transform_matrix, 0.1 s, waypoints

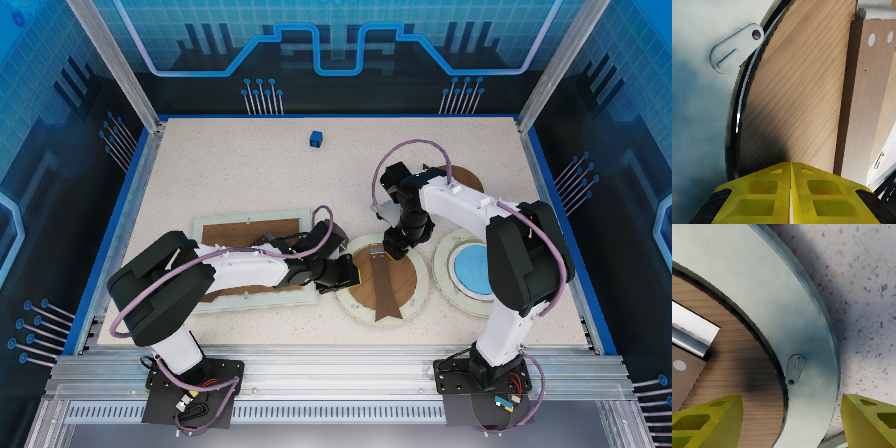R 288 -161 44, -2 -1 -100, 66 -75 -1, 50. L 203 -37 33, 7 -64 -77, 5 -77 64, 0. Camera -108 4 844, 50 0 -87, 0 -100 0
right matrix: 0.752 0.658 -0.024 0.288 0.658 -0.753 -0.012 -0.161 -0.026 -0.007 -1.000 0.044; gripper: 0.050
left matrix: 0.996 0.054 0.069 0.203 0.085 -0.767 -0.636 -0.037 0.019 0.639 -0.769 0.033; gripper: 0.000

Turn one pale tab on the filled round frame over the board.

right matrix: 0.754 0.656 -0.001 0.293 0.656 -0.754 -0.004 -0.160 -0.003 0.002 -1.000 0.040; gripper: 0.049
left matrix: 0.994 0.089 0.066 0.198 0.111 -0.798 -0.593 -0.027 0.000 0.597 -0.803 0.013
